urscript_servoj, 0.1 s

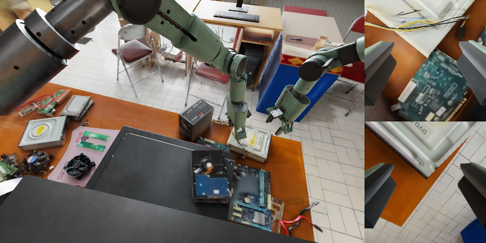R joints 17 76 -51 -80 -50 -42 115, 618 -290 110, 0 1 -100, 88 48 0, 57. L joints -36 113 72 -65 -17 -39 -146, 547 -122 129, 10 -21 -97, -91 -42 0, 56. Torso joints 607. Base. Head 12 52. Camera 103 12 718, 60 12 -79, 21 -98 1
servoj([0.2994, 1.3178, -0.8823, -1.3915, -0.8749, -0.7260, 2.0150]) # right
rq_move(64) # right
servoj([-0.6204, 1.9734, 1.2633, -1.1320, -0.3054, -0.6796, -2.5531]) # left
rq_move(67) # left
set_torso([0.607])
set_base([0.000, 0.000, 0.0000])
set_head([0.2077, 0.9070])

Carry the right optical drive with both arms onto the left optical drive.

servoj([0.2325, 1.3256, -0.9091, -1.3459, -0.8694, -0.6796, 1.9838]) # right
rq_move(44) # right
servoj([-0.5234, 2.0104, 1.3036, -1.0125, -0.2603, -0.7463, -2.6061]) # left
rq_move(46) # left
set_base([0.000, 0.000, 0.0006])
